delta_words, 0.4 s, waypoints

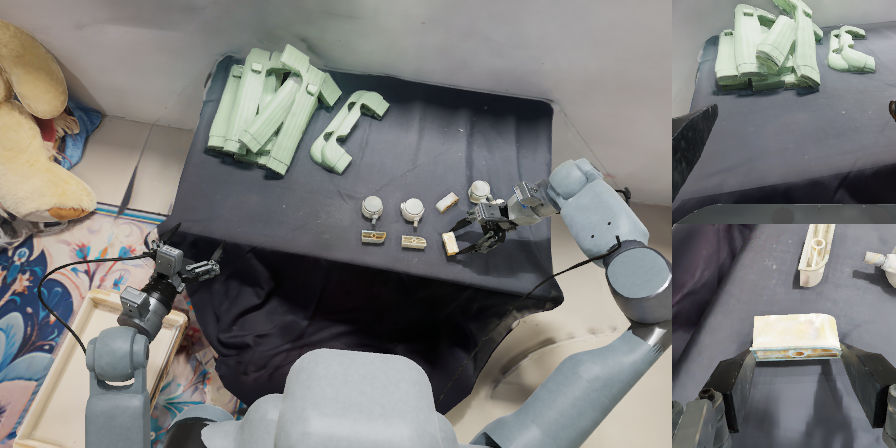R 298 1139 489, -67 74 -12, -18 0 98, 55. L -260 1006 453, 35 24 91, 93 1 -36, 101. Camera 1168, 1 91 42, 100 -2 0

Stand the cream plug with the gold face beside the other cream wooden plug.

R left 1 up 19 away 1 tipaway 0 close 11
